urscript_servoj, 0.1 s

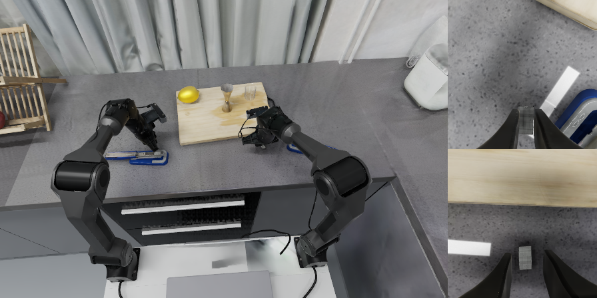R joints 23 94 -69 -14 54 21, 349 -186 33, 33 -7 -94, 14 -98 13, 28. L joints -8 101 -80 -10 61 55, 382 215 31, 19 -14 -97, -85 -53 -8, 11. Camera -177 -13 781, 56 -3 -83, -7 -100 -1
servoj([0.4014, 1.6330, -1.2045, -0.2391, 0.9378, 0.3619]) # right
rq_move(184) # right
servoj([-0.1351, 1.7695, -1.4012, -0.1718, 1.0723, 0.9571]) # left
rq_move(227) # left

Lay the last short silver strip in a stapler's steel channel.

servoj([0.3971, 1.6534, -1.1515, -0.2406, 0.8750, 0.3708]) # right
rq_move(181) # right
servoj([-0.1383, 1.6822, -1.4154, -0.1538, 1.1611, 1.1600]) # left
rq_move(255) # left
